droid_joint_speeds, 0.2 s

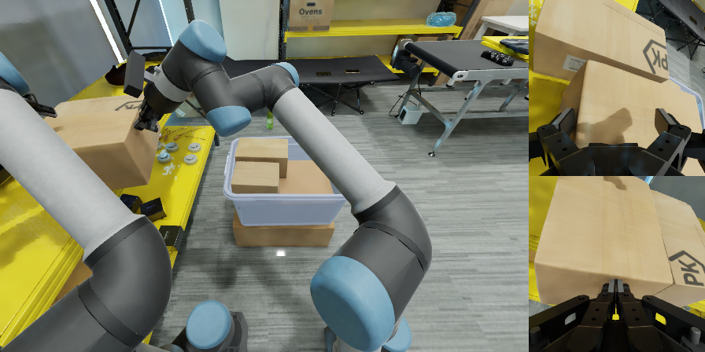R joints -138 -74 50 -108 -61 -56, 348 406 946, 12 75 -65, 92 17 36, 1. L joints -126 -89 55 -71 -132 22, 305 614 972, 66 -24 -71, 24 -83 50, 85. Camera -120 77 1240, 69 3 -72, 2 -100 -2

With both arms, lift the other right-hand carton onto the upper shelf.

[0.18, 0.37, -0.40, -0.11, -0.04, 0.16, 1.00, 0.22, 0.40, -0.47, 0.24, -0.08, 0.22, 0.00]
